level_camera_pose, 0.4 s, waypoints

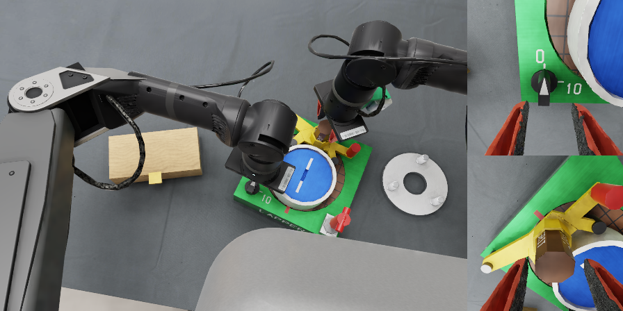R 172 640 270, -1 100 -1, 33 -1 -94, 46. L 42 672 175, 1 100 0, 90 -1 -44, 33. Camera 787, 0 95 32, 100 0 0
R543660317499600499533499406046 L511668294501600500590499456033

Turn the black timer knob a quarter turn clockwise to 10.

R558653307500600500557501418047 L510668294501600499590499457032
